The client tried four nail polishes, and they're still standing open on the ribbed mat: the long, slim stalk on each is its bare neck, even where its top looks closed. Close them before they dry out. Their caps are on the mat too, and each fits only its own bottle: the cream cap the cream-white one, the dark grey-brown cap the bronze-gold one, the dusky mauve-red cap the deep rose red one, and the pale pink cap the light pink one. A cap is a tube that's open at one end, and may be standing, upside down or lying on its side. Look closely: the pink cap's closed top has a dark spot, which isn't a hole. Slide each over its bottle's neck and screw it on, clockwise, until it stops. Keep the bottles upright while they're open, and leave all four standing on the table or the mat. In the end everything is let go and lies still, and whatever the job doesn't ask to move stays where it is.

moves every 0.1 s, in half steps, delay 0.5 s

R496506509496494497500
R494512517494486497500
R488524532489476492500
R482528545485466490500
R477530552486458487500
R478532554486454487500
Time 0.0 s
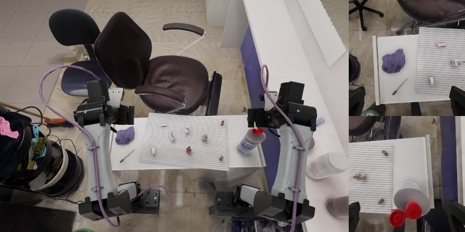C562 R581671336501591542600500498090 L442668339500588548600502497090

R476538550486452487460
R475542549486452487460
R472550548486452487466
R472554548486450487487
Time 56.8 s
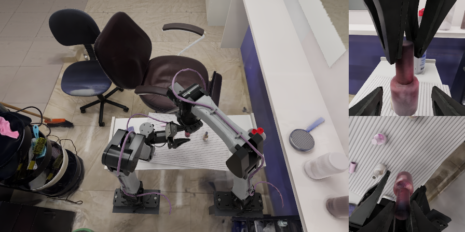C562 R511692334499600499557500418015 L511703333599501512512500401051

L444508490486494508500
R504522491 L449510487480492514500
R506546485 L455518486473490517500
R504572479 L466532485465488520486
R499578482 L473540488461488520486
R493574488508500507490 L476540495461486520492
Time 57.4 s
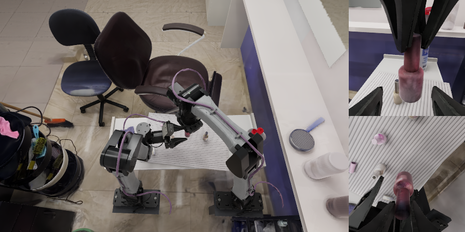C562 R511692334499600500557500418015 L505703335599503517517497402051

R488576491511500508490 L476536498463484521500
R484576493512500509490 L476530498466484521500
R484578493512500509490 L476528498468484520500
R486580499511500508490 L474526499466482521500
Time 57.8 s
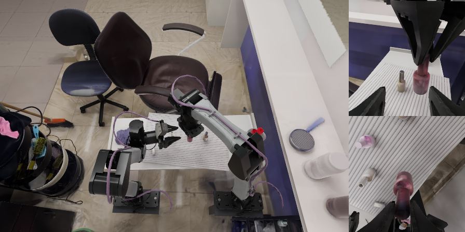C562 R514702330503600495557494418015 L499703334597512523524489404038

R485582502509500508490 L469528499464480522500
R483562507509500508490 L475522496471484518500
R484546509508500507490 L473522497468482520500
R483532507507500505490 L470522496465480524500
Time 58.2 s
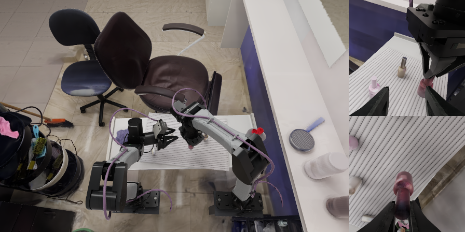C562 R515716326503600495557494418015 L496706334593524528534477409038

R488526502 L465520499462476526500
R494526497 L463520500462474526500
R497522495 L461524497457474526500
R499520494 L460526495456472527500
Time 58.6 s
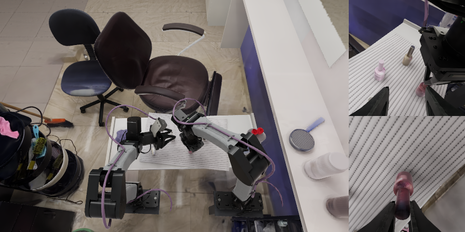C562 R515725325501600498557498418015 L492708335587537532544468416038

R499518494499500498532 L460522495456472527500
R501518493498500497532 L459526493454472528500
R502518492498500497525 L460530490451472527500
R502518492 L461530488451472527500
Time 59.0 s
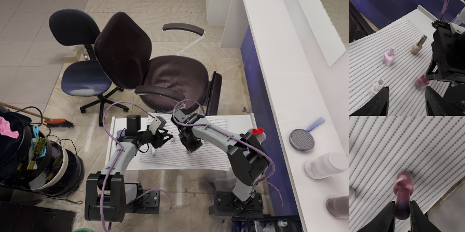C562 R514727327498600501556501417015 L488710336578553534558462428038

R502516492 L461528488451472527500
R502510495 L463526487453472526500
R501504497 L464526486453472526500
L463526484453472526500
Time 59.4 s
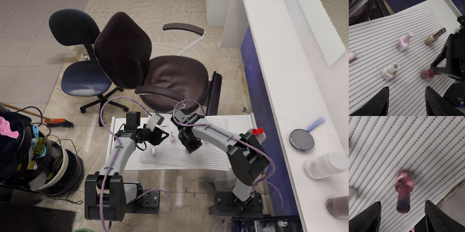C562 R513727327498600501556502417045 L482712338565569533572459444038

L463524484453472526500
L463522484453474526500
L464522481453474526500
L465522478451474527500
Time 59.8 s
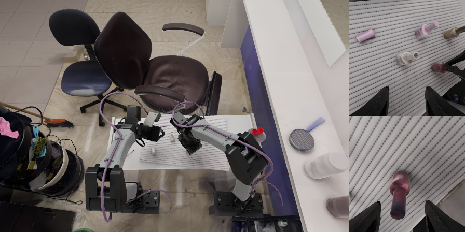C562 R513729326499600500556500417045 L477714339551582527584460463038

L464520477452472529500
L463518475452472529500
L474514474463480521500
L474512471465482520500
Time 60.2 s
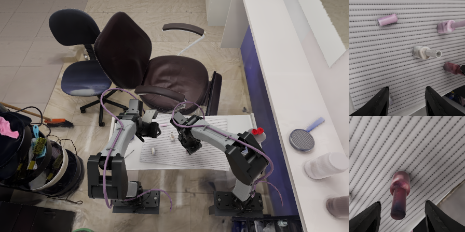C562 R514729326499600500556500417045 L472717341537591516592466482038

L477510472466484517500
L477508476464484518500
L485508477471488514500
L483508473471488514500
